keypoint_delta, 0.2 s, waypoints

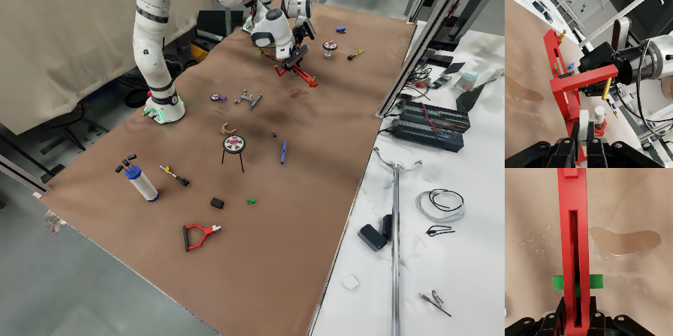R 230 732 1165, 42 87 24, -76 49 -43, 27. L 218 705 1294, -30 13 -95, -57 -82 7, 11. Camera 852, -1 82 57, 100 2 0

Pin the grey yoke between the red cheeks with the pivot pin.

R500500500480514489520487512 L507494505506509499494492501
